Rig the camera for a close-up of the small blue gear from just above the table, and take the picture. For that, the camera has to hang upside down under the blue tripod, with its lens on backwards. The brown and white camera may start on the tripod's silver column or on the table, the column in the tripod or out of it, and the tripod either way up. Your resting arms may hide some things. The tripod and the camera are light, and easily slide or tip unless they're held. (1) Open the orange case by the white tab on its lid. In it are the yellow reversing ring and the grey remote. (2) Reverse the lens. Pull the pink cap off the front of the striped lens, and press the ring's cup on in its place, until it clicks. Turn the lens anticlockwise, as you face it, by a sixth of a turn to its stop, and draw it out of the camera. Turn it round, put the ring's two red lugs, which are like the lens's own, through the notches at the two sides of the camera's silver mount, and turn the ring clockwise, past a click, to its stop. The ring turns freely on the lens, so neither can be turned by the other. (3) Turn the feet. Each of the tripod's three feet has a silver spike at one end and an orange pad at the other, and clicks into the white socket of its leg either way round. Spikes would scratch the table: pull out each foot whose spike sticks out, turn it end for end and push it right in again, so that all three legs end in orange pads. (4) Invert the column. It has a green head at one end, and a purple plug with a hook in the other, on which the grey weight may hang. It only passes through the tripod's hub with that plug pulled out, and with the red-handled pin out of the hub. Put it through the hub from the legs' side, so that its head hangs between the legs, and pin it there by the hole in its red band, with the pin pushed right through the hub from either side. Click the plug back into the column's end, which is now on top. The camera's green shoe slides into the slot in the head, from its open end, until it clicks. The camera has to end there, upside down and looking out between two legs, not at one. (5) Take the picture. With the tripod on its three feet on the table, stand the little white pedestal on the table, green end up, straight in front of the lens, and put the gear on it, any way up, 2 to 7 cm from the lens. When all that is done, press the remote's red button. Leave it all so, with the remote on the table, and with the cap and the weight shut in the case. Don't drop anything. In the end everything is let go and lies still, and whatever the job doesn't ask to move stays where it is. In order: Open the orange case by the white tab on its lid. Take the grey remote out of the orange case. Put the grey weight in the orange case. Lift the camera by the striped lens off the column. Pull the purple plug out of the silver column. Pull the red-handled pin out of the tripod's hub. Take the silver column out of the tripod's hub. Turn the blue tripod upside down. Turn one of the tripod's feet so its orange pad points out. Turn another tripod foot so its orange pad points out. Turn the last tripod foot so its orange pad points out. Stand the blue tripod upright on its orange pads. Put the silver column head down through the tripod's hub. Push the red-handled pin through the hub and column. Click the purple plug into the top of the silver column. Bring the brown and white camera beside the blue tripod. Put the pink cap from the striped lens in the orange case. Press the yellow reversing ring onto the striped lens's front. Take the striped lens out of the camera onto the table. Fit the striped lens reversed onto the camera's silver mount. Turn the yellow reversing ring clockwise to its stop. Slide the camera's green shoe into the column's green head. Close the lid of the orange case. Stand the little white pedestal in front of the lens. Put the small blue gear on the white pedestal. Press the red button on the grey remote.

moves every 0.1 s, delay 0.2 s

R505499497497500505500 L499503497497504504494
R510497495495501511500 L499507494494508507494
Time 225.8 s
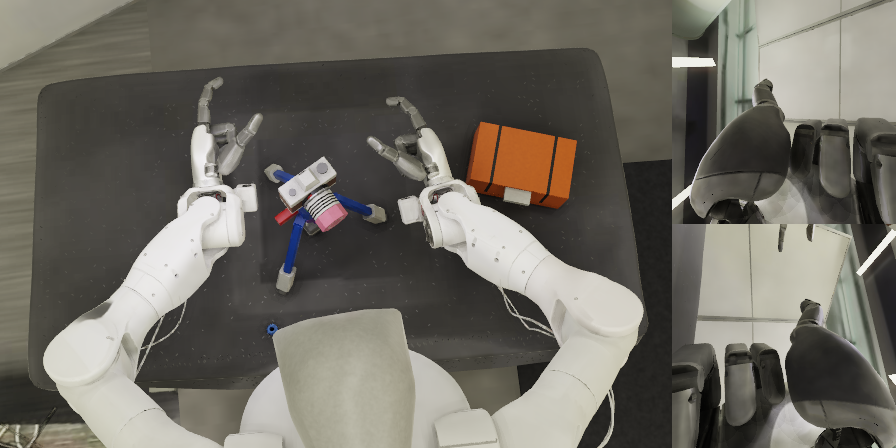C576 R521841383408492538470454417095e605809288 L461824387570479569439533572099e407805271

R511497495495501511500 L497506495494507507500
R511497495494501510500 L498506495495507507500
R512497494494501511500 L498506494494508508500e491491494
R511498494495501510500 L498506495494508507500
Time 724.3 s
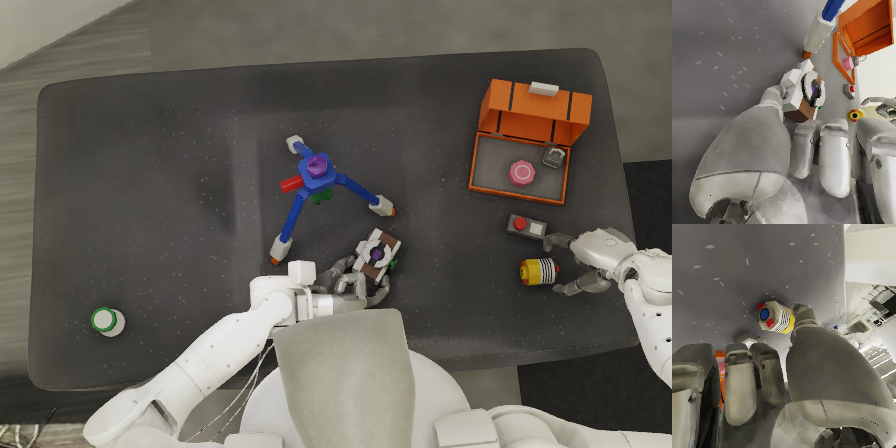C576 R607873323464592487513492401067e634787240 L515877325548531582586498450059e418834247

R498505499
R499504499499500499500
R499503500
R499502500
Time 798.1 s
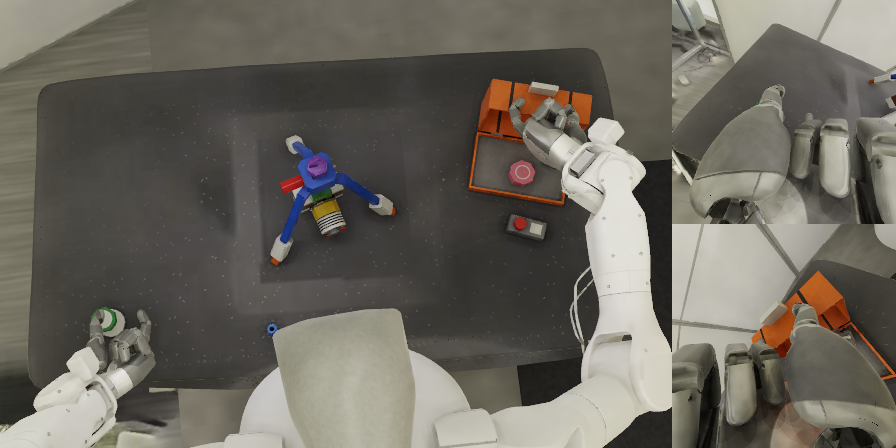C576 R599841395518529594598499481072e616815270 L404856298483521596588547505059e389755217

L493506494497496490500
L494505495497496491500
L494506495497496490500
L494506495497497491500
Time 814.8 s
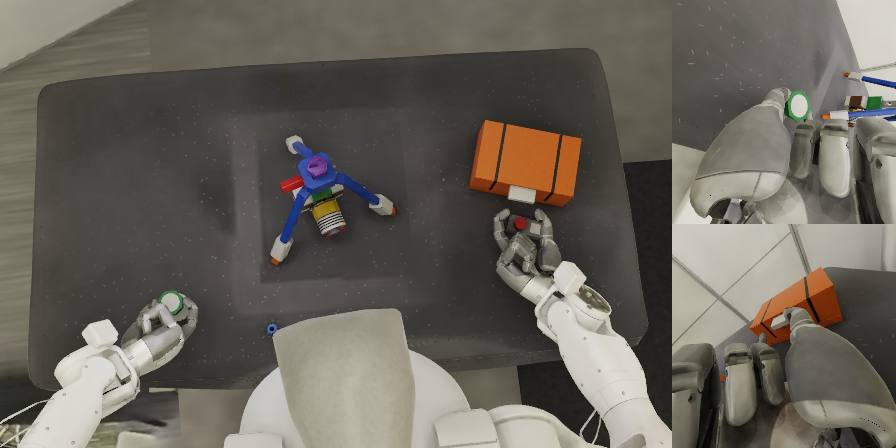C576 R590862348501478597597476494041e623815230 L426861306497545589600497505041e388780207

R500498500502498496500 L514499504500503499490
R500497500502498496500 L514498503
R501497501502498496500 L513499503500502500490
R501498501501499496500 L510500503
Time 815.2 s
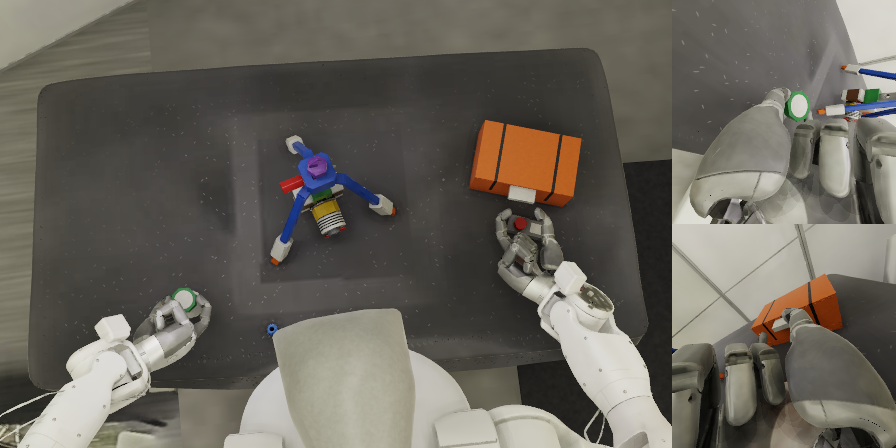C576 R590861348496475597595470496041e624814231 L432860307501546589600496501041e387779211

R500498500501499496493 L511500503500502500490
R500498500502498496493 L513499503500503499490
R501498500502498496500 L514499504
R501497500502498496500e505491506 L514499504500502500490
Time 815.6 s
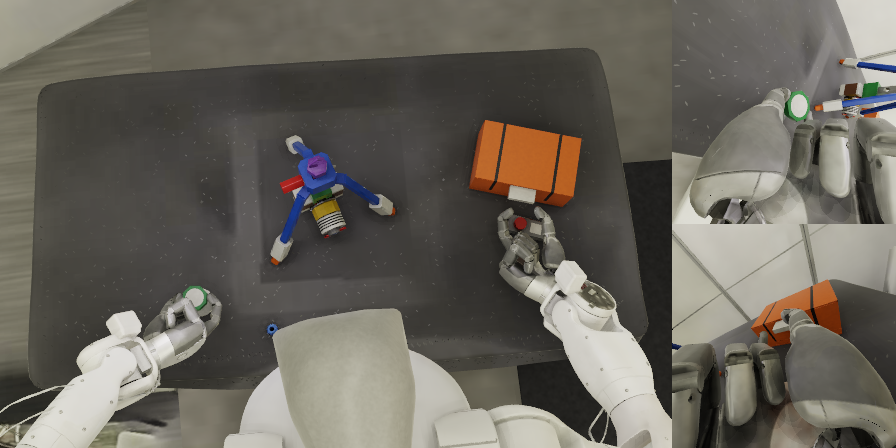C576 R590860348492473596594465498034e626812232 L437860308504546589600496497041e386779215

R500497500502498496500e506490507 L514499503500503500490
R500498501502498496500 L514499503
R501498501502498496500 L514499504500502499490
R501498500502498497500 L510500503
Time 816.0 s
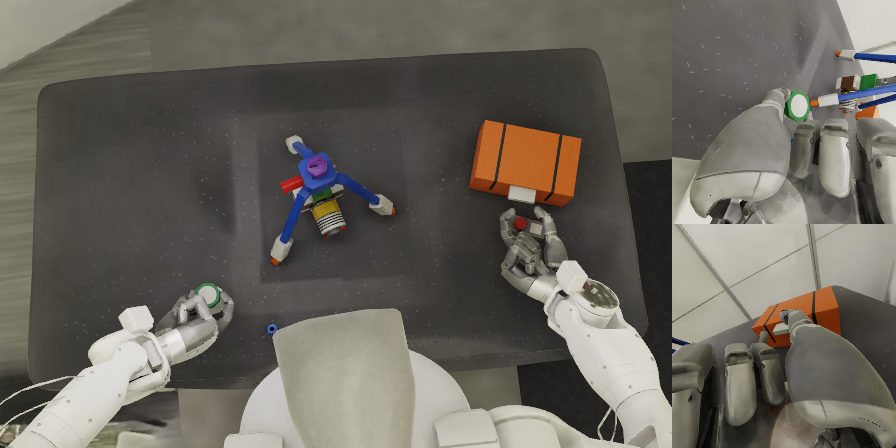C576 R590859348488471595591459499034e627809234 L443860309507546589600496494041e385778220

R500498500502498496492 L511499503500502499490
R500498500502498496492 L513499503500503499490
R500497500502498496500 L514499503
R501497500502498496500e505490507 L514499503500502500490
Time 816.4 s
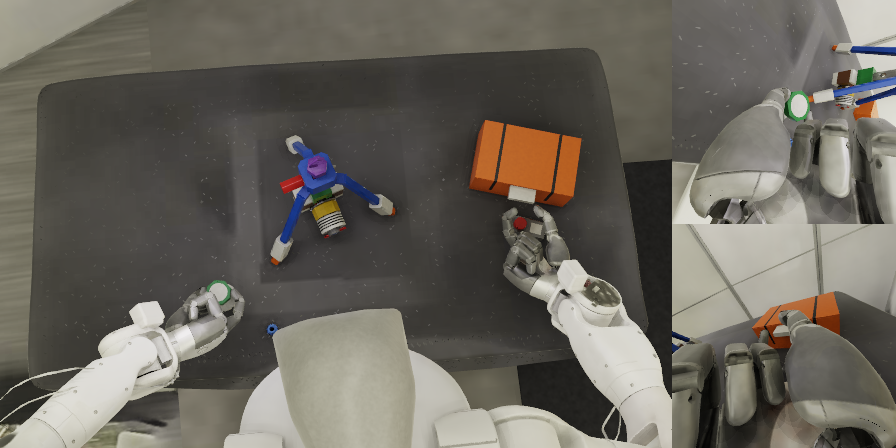C576 R590858348483469593589454501026e628807235 L448860311511546588599495490041e385778226

R501497501502498496500e506489508 L514500503500503500490
R501497501502498495500 L514500503
R500498500502498495500 L514499503500502499490
R500499500501499497500 L511499503
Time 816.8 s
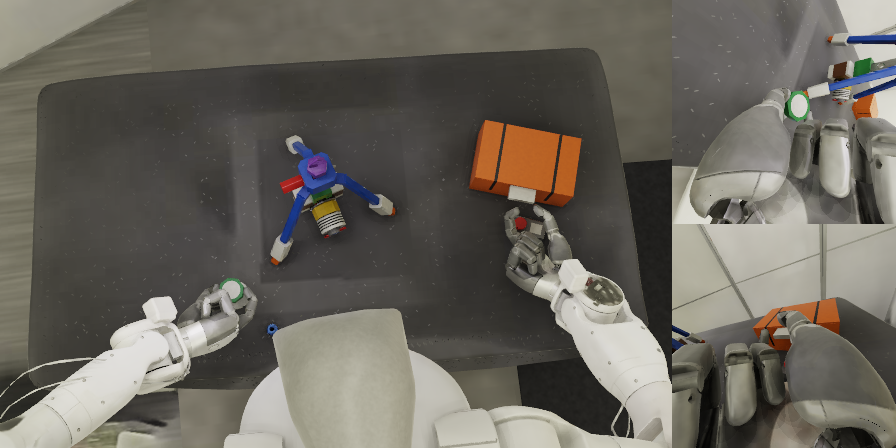C576 R590857348478467592586449502026e629804237 L454860312513546588599495487041e385777232

R501498500501499497492 L511499503500502499490
R500497500502498496492 L513499503500503500490
R500497501502498496500 L514499504501503500490
R501498501502498496500e504490508 L514500503
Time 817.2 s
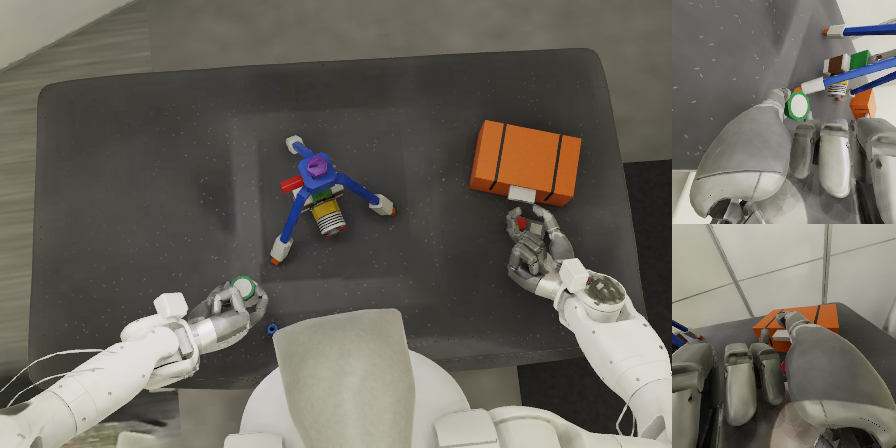C576 R590856348474467591583444503018e630802238 L459860313517546587598494484041e386777237

R501498500502498496500e504489509 L514499503500502499490
R501497501502498495500 L514499503499503499490
R500497500502498495500 L514499503
R500498500502498497500 L511500502500502500490e501506505
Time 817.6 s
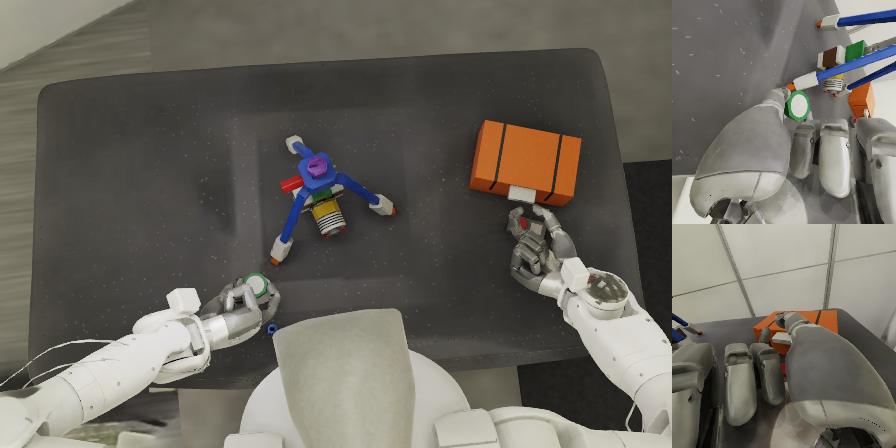C576 R590855348469466589579439504018e631799240 L465859314520546587598494480041e387777243

R500498500502498497492 L511500503500502500490e501507504
R500497501502498496492 L512501502500502499490
R501498501502498496500e503490507 L514499503500503499490
R501498500502498496500e503490507 L514499503
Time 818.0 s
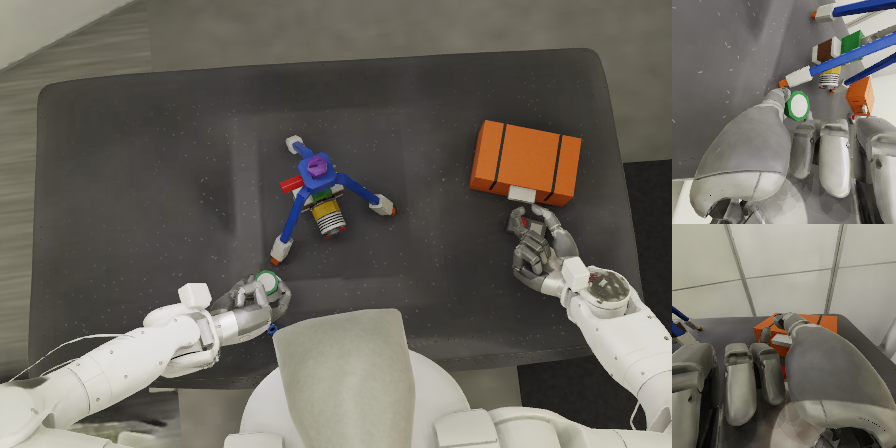C576 R590854348464465587575435505009e632797241 L470859315523545586597493477041e388778247

R501496501502498496500 L514500503500502500490
R500497500502498496500 L514500503500503500490
R500497500502498496500 L514499503e503509506
R500498500502499497500 L511499502500502499490e501510502
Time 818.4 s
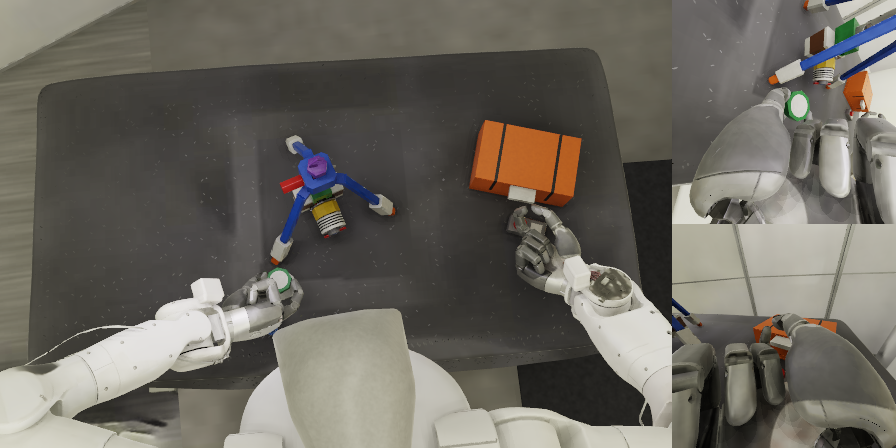C576 R591853349460465585571430505009e633794243 L476859316527545585596493474041e389779252

R500498501502499496500 L511501501
R500498500502498496500e501492506 L513500503500502499490
R500498500502498496500 L514500503500503500490
R501497501502498496500 L514500503
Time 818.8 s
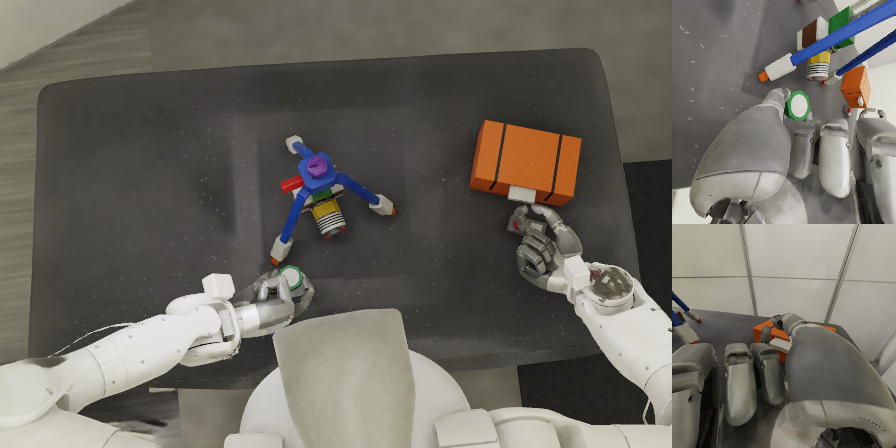C576 R590852348455465582567426505009e633793244 L481859318529545584595492471041e390782254

R501498501502498496500 L514500502499502499490
R500498501503498496500 L514500502499503499490
R500498500503498496500 L515500502500503500490
R501498500502499497500 L511500502
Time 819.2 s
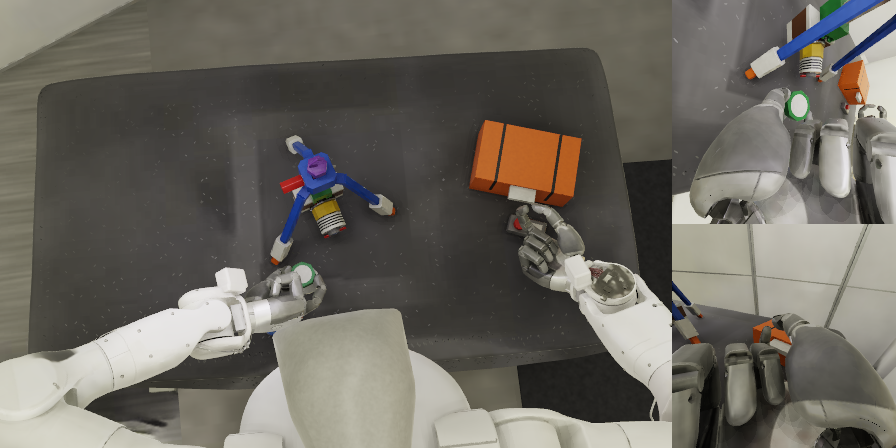C576 R591851349451465580562422505009e633790246 L486859319533545583594492467041e392786257

R501499500502499497491 L510501503500502500490
R500499500502498496491 L512502504
R500499501503498496500 L514501505500502500490
R500499501503498496500 L514502505
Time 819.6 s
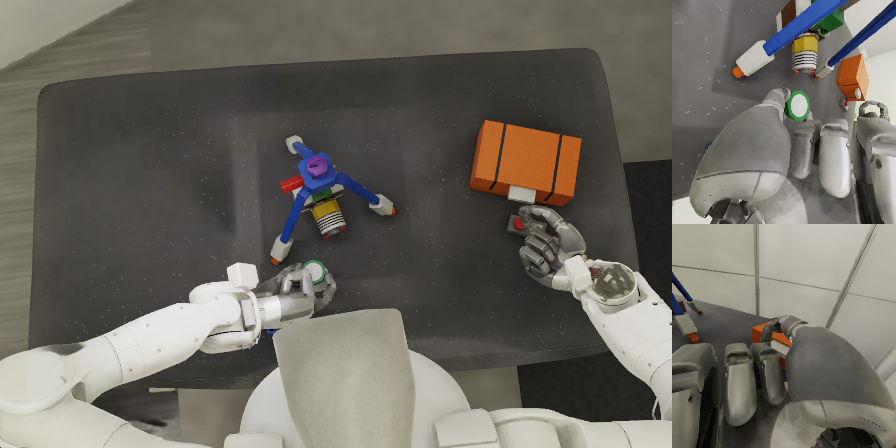C576 R591851349447466578558419504000e634790246 L491859320535545582593492464041e394789260

R500499500503498496500e500496504 L514502505500502500490
R501498500503497496500e500495505 L513502504500503500490
R501498501503498496500 L513501504
R500499501503498497500 L511504507501502501490
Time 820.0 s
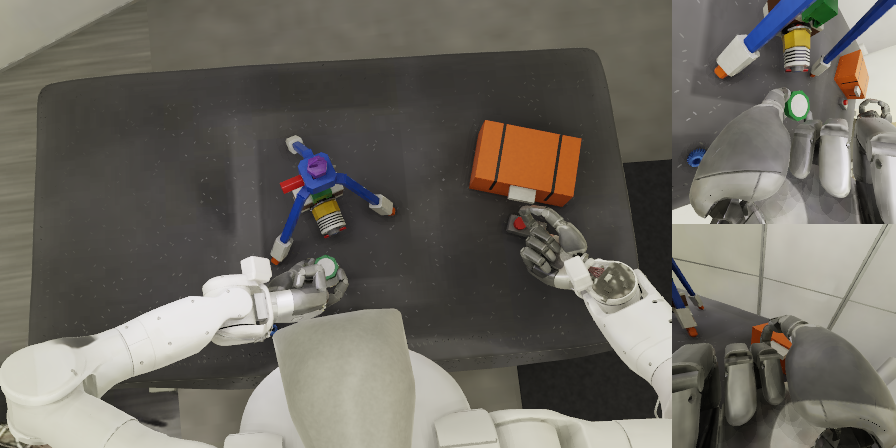C576 R591851349442466574553415502000e634789247 L497860323538545581592493461041e397793263

R500500500503498497500 L510506509501501502490
R500500500504498497500 L510506509501501503490e508514504
R500500500504498497500 L509506509e507517502
R500500501503498497500 L508507508501501502490
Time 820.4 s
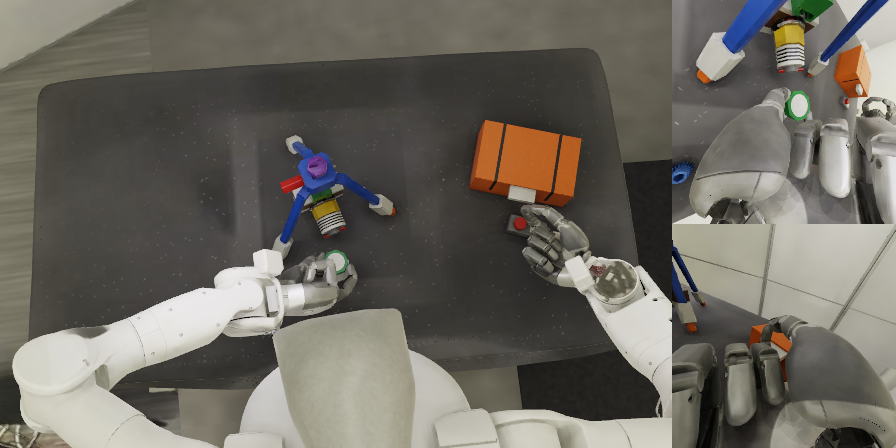C576 R591851349438465570549413500000e634790247 L501861326538544581591496460041e400797266

R500500501503498496500 L509506509501501502490
R500500500503498496500 L509506510501501502490
R500499500502499498500 L507504507e506514499
R500500500506496494500 L503501502e502515493
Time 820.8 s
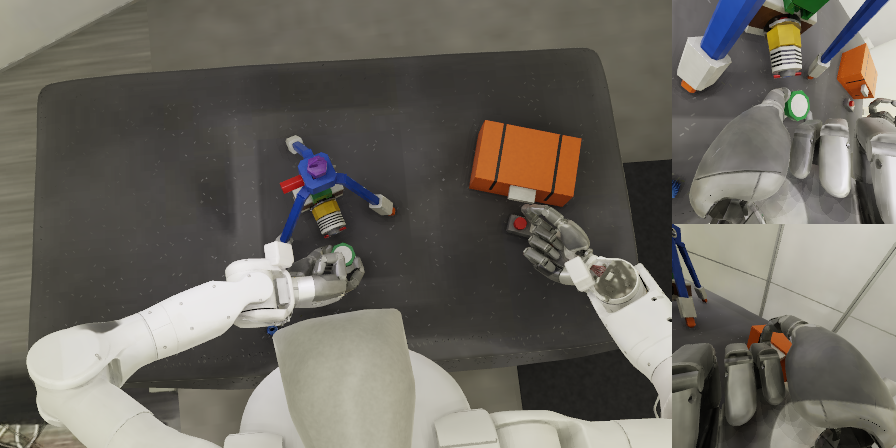C576 R591851349434466567544410498000e633791247 L504865330537545581591499459041e403801268

R500500500511493489500 L501502498
R501500501512492488500e499504504 L500500500
R501500501511492488500e499503505
R500499502512492488500 Le500510493
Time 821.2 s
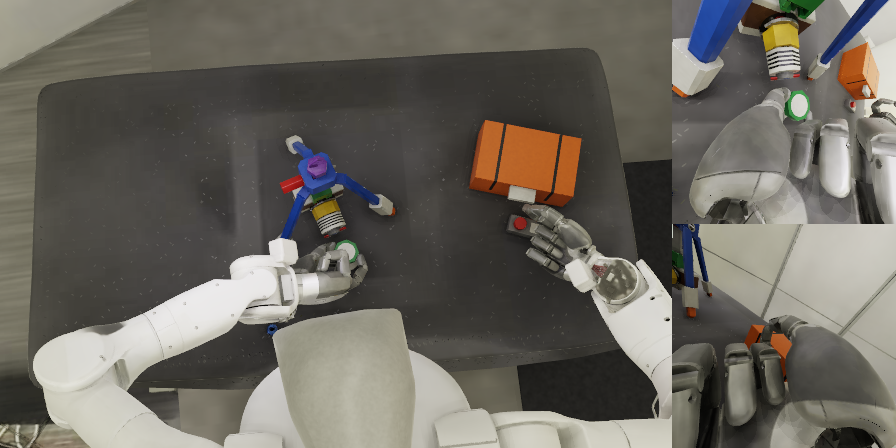C576 R591851349424468556532406489000e633793247 L505865331537545581591500458041e404805267

R500500501512492488500 Le501512491
R500500501511492488500
R500500501511492488500
R500500501512493488500
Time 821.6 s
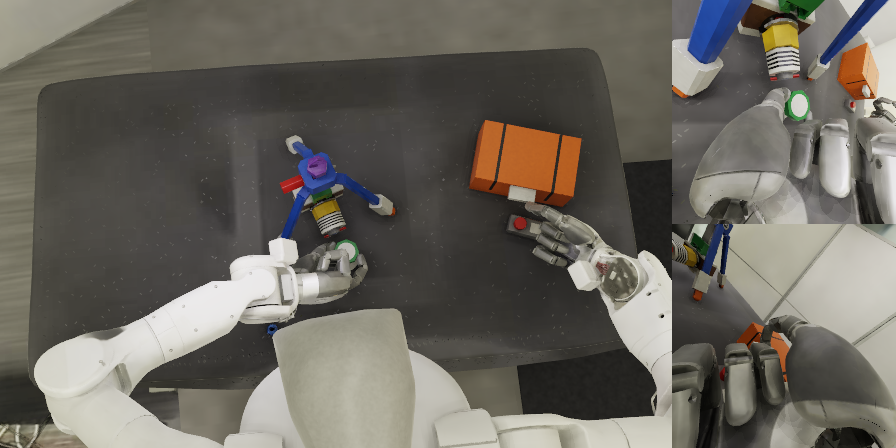C576 R591851349412475541516404476000e632795248 L505865331537545581591500458041e404808265

R500500501512493488500 Le501509494
R500500500511492488500 Le501511492
R500500500511492488500
R500500501512492488500
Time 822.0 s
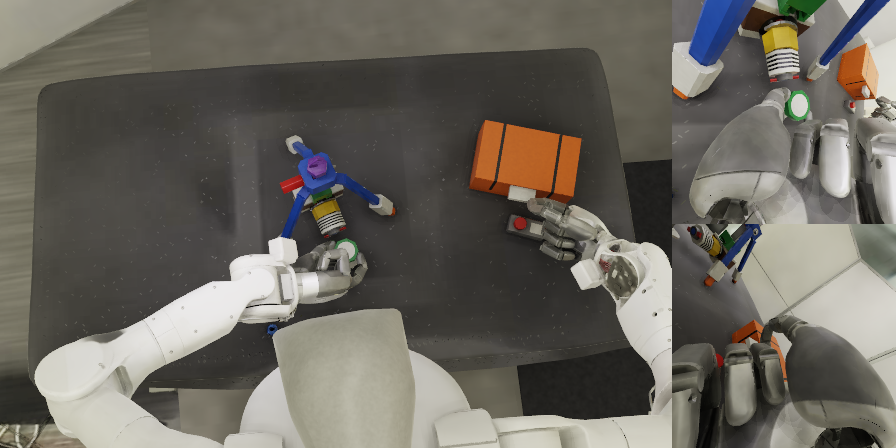C576 R591852349405487527501408461000e632797249 L505865331537545581591500458041e404809264

R500500501512492489500
R500499500511492489500 Le502508494
R500500500511492488500 Le502510493
R500500499512492488500
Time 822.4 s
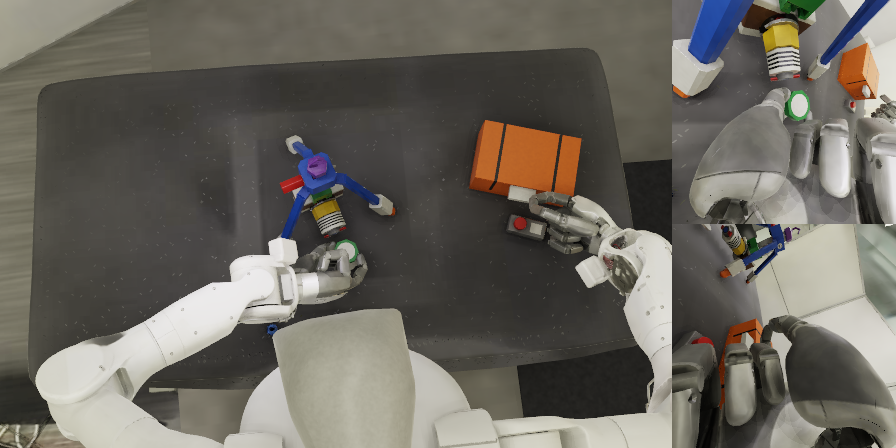C576 R591852349401501514491417445000e631798250 L505865331537544581591500458041e404811263

R499500498512492488500
R499500497511491488500
R499500497511491488500
R499501496512492488500 Le502509494
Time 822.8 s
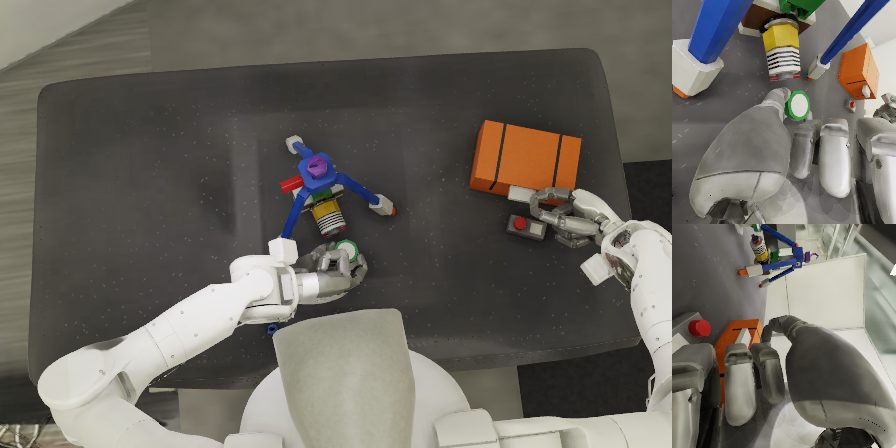C576 R591853348402519503485430430000e631797251 L505865331537545581591500458041e405813261

R499501496512492488500e503489502 Le503510492
R499502495511492488500
R499500496511492488500
R499501496511491488500
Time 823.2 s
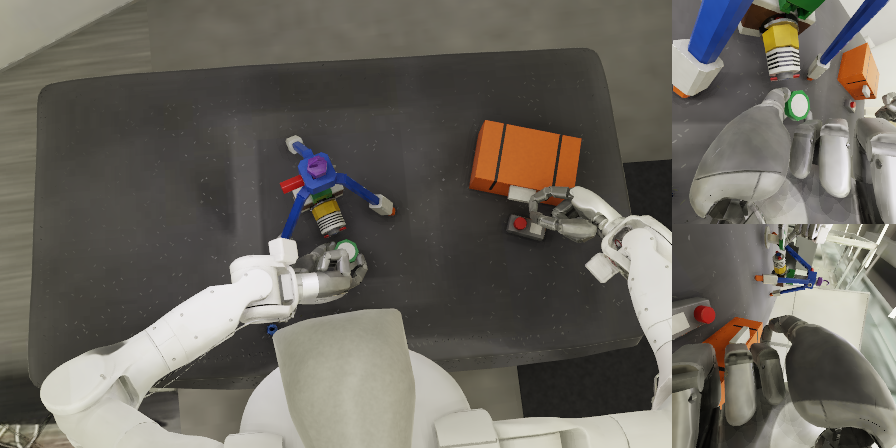C576 R591853347407537496482447417000e632794251 L505865331537545581591500458041e405815259

R500501496511491488500
R499501496512492488500 Le503508494
R499502495512492488500 Le503509493
R499502495511491488500
